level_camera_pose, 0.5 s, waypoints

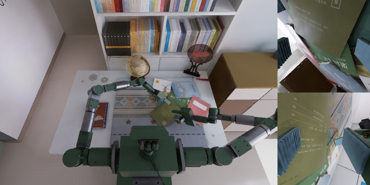R 268 1113 553, -71 54 46, -45 -84 29, 56. L 205 1112 668, 69 69 -19, -43 61 66, 86. Camera 1191, -1 83 56, 100 1 0
R567778388429554546455416529056 L551778417569569481457561566086

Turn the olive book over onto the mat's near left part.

R566782388429553546455415529086 L552783417569569480457561566086
